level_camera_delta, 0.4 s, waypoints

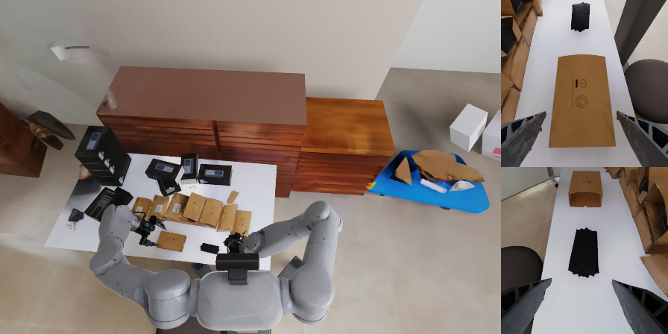R -150 1311 378, -70 70 13, 19 0 98, 66. L -452 1299 436, 56 82 -11, -19 1 -98, 78. Camera 1357, -1 84 54, 100 1 0

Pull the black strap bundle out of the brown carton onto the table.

R509492500501500500501 L492490502500500500501
